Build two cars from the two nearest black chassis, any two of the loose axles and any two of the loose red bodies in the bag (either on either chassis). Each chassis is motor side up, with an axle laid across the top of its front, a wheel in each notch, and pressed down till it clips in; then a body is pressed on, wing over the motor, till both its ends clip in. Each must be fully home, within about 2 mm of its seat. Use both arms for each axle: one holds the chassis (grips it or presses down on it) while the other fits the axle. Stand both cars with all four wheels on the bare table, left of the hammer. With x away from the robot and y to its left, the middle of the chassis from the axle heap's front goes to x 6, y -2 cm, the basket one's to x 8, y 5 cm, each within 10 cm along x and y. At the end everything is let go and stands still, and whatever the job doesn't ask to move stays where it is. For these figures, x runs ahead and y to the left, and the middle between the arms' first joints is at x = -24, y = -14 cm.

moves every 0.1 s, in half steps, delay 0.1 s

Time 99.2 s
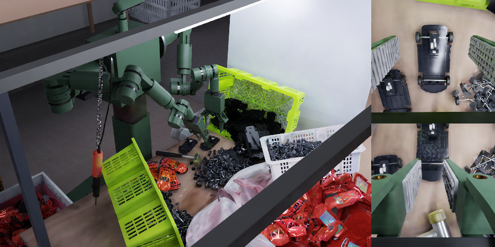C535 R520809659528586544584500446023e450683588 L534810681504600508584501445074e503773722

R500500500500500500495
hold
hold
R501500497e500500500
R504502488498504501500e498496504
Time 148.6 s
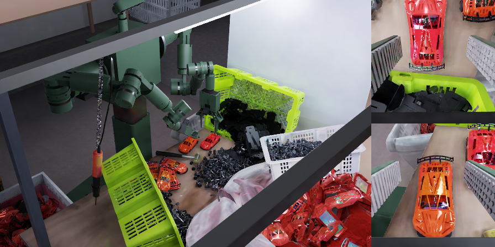C535 R503808670526568569589510457070e450686585 L528807676502600500417501556070e504773722

hold
hold
hold
hold
hold
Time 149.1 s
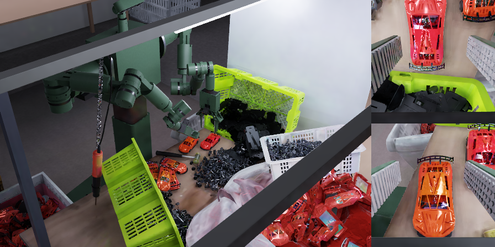C535 R503808670526568569589510457070e450686585 L528807676502600500417501556070e504773722

done
